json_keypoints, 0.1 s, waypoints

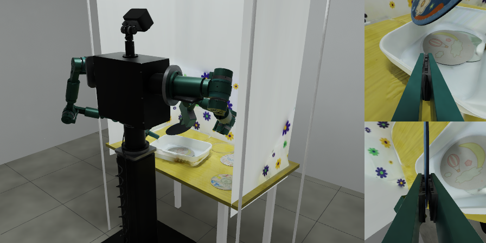R 449 122 225, 30 60 -74, -34 -66 -67, 5. L 397 297 97, 61 -62 -49, -72 -70 -1, 0. Camera -992 -1085 917, 72 60 -34, 64 -77 0
{"right": {"points": [412.6, 50.6, 313.8, 453.3, 130.6, 233.1, 444.9, 114.1, 216.4]}, "left": {"points": [323.9, 372.3, 155.7, 390.0, 290.5, 97.0, 404.4, 304.4, 97.2]}}

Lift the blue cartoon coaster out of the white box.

{"right": {"points": [411.8, 49.7, 312.0, 450.3, 127.1, 228.1, 443.4, 113.7, 215.0]}, "left": {"points": [323.7, 372.5, 155.4, 388.6, 291.1, 95.0, 403.0, 305.0, 95.0]}}
